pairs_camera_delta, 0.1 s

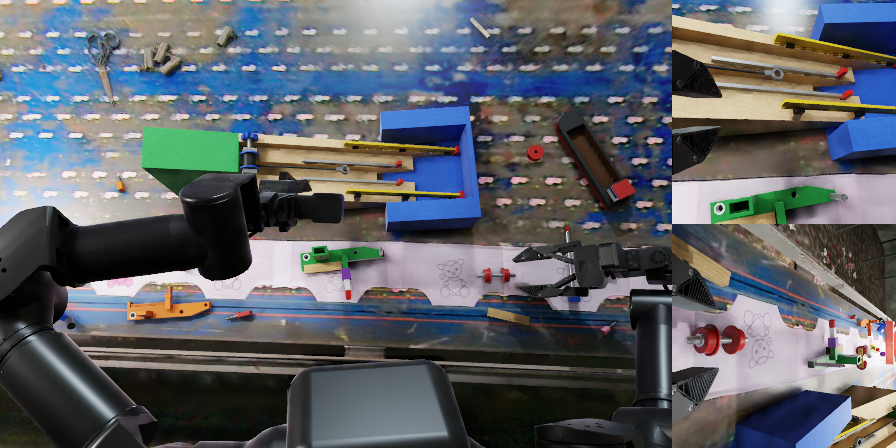R 382 105 1041, -82 15 55, -1 -97 25, 52. L -63 -51 986, 26 -11 96, -2 99 12, 27. Camera 1102, -7 -24 -97

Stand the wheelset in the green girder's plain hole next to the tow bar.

R: position x=-1 y=-1 z=+1 rotation rx=+0.0 ry=-0.2 rz=-0.2 grip=-1 | L: position x=-63 y=+39 z=-13 rotation rx=-2.3 ry=+10.7 rz=-13.3 grip=+1
